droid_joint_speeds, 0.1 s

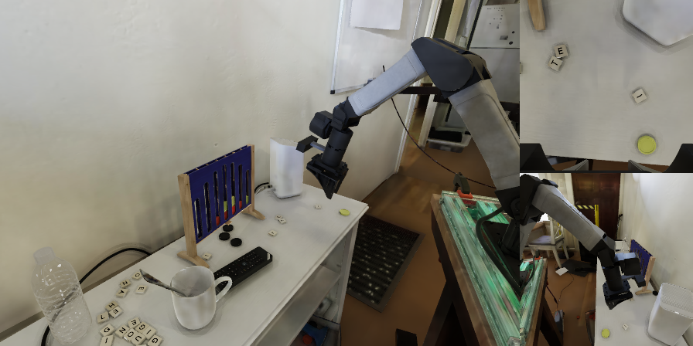R joints -30 128 88 -36 -5 -15, 372 -208 102, 25 -5 -97, -24 -97 -1, 44. Camera 318 567 504, 32 -85 -41, -94 -35 0

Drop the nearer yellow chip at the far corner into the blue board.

[-0.16, 0.39, 0.44, -0.41, 0.10, -0.17, 0.40]
